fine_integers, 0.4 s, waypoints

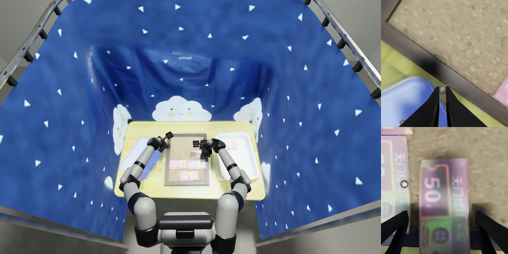R 542 -100 44, -2 43 -90, 100 1 -2, 73. L 579 156 63, 22 -30 -93, -82 -58 -1, 7. Camera -112 -25 1343, 56 0 -83, -2 -100 -1
54188,-10024,4353,-19598,-19692,-4258,7327,57911,15584,6265,25997,-13497,5084,730

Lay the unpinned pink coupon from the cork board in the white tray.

54196,-9625,3553,-19587,-19797,-4279,7245,57918,15575,6247,26017,-13496,5047,124
